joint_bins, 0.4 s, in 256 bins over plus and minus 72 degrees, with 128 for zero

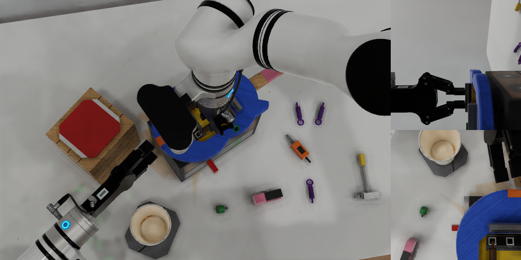R joints 107 85 -11 60 140 -58 113, 369 -70 186, 0 0 -100, 93 37 0, 17. L joints -24 -108 172 27 -39 78 -285, 344 45 150, 55 -84 1, 1 0 -100, 62. Camera 109 15 1037, 28 -6 -96, -22 -97 0

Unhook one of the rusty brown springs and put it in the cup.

128 128 128 128 128 128 128 66 128 128 128 129 128 128 128 255
